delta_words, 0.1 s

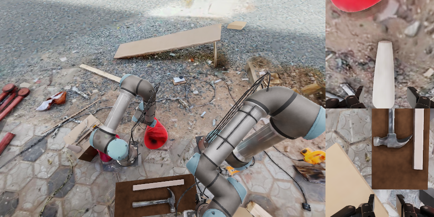R 163 863 -121, 3 100 0, -11 0 99, 40. L -276 1385 695, -25 92 32, -80 0 -61, 73. Camera 1471, -2 89 46, 100 2 0

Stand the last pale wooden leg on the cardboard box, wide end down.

R right 0 tipaway 0 close 1 L left 5 down 51 away 7 tipaway 0 open 1
